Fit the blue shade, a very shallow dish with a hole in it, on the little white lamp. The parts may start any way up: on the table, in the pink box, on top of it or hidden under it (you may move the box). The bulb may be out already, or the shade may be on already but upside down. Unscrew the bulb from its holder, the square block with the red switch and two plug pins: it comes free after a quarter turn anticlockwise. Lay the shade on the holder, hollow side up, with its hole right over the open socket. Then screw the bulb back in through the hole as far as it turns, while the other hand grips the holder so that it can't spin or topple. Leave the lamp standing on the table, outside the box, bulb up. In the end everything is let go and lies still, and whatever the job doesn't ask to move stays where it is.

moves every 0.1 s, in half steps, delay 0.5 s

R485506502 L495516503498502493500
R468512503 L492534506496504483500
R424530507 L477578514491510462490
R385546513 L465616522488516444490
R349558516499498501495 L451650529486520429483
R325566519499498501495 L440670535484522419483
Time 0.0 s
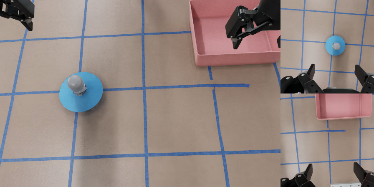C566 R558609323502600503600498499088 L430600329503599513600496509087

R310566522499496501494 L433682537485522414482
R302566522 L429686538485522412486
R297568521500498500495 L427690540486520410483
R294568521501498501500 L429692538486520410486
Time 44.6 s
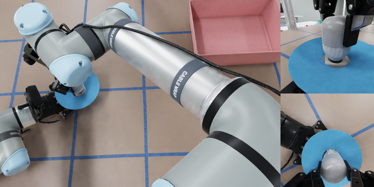C566 R441677336500600500542500591050 L444693337583525550552499414042

hold
hold
R501498501500500500526 L497500500500500500520
R501498501500500500526 L497500500500500500520
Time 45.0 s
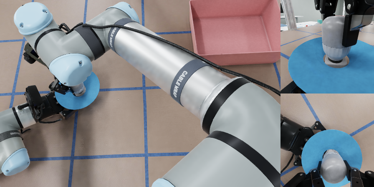C566 R441677336500600500547500588050 L444693337583525550552499414042

R501488501500500500526 L488498495500500500520
R501476501500500500526 L480494490499500501520
R501448501500500500525 L456486474499500501519
R502420504501500501511 L438478461501500501505
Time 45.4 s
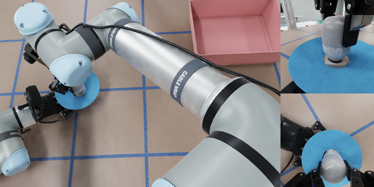C566 R441677336500600500546500589050 L444693337583525550552499414042

R526386504 L417472448
R551360505 L407468439
R588354509 L400456435
R618356511 L398446431
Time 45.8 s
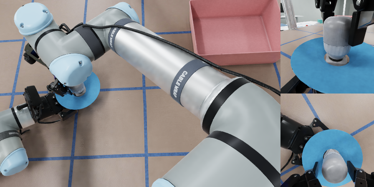C566 R442677335500600499546501589077 L442693337583525550552499414062

R628378509 L411426437
R628398506 L424410447
R605424505 L447414461
R581442505 L463426473
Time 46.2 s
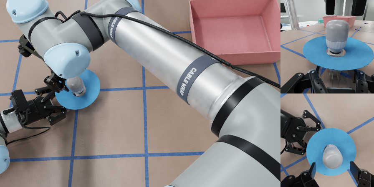C566 R445663335500600499546501589076 L431690331583526550552499415062

R554462505 L478448483
R533476505 L487468491
R520486504 L493482496
R510490504 L496492499
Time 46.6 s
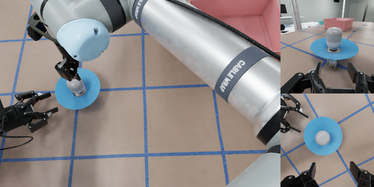C566 R461649336500600499546501589076 L420680323583525550552499415062

R506494502 L499496499
R503496503
hold
hold
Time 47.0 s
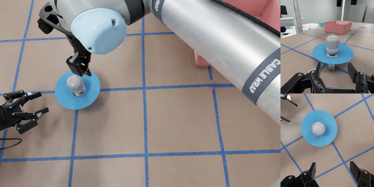C566 R465645336500600499546501589076 L418675322583525550552499415062

hold
R497502500
R497502500
hold
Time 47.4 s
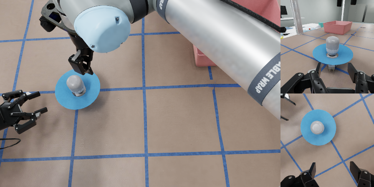C566 R467644337500600500546501589076 L418675322583525550552500414062

hold
R497502500
hold
hold
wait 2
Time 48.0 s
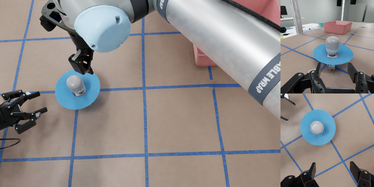C566 R467644337500600500546500589076 L418675322583525550552500414062

hold
hold
hold
hold
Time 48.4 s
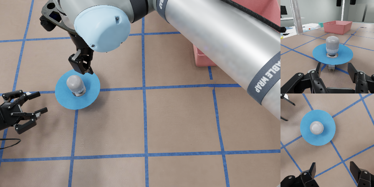C566 R466645337500600500546500589076 L418675322583525550552500414062

hold
hold
hold
hold
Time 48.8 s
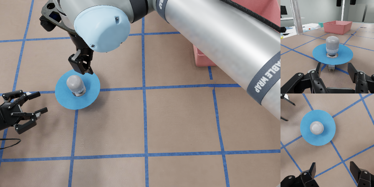C566 R466645337500600500546500589076 L418675322583525550552500414062

hold
hold
hold
hold
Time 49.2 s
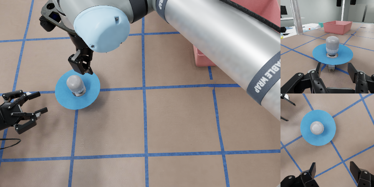C566 R466645337500600500546500589076 L418675322583525550552500414062

done
